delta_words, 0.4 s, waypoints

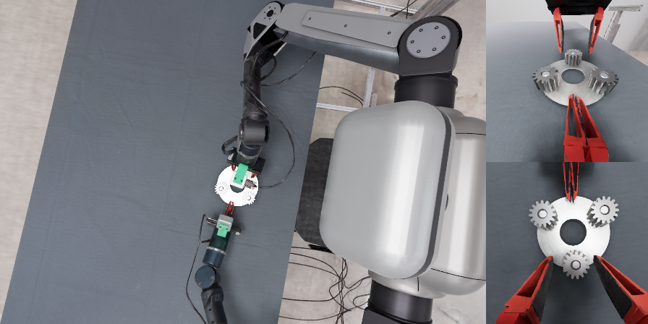R 3 878 31, -14 90 -41, -94 2 35, 55. L -40 909 -83, 29 37 88, 95 0 -31, 0. Camera 925, 0 100 7, 100 0 0

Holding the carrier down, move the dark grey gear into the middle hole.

R left 3 up 10 away 4 tipaway 4 ccw 27 tipleft 2 open 6 L left 1 down 15 near 6 tipaway 0
